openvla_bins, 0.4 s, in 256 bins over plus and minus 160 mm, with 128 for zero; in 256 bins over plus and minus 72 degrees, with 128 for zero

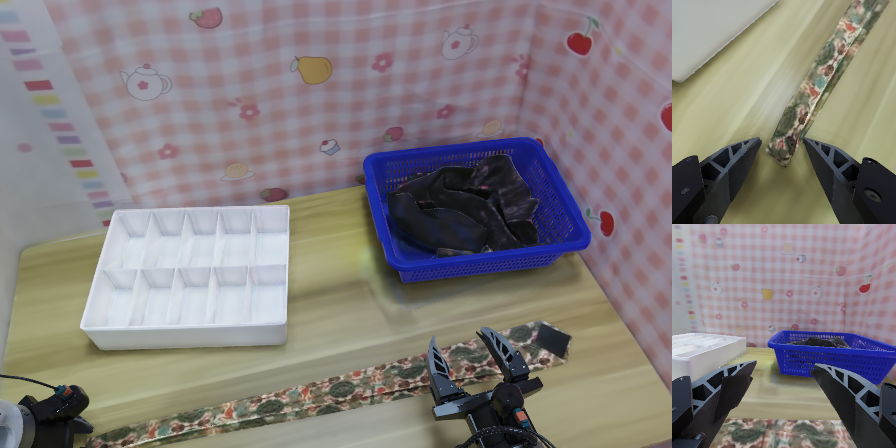R 175 167 745, -26 -75 61, 96 -21 16, 70. L -347 317 758, 25 41 88, 70 55 -45, 50. Camera 800, 0 -63 -78

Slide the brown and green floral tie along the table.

128 128 128 128 128 128 225 123 113 140 126 133 138 167
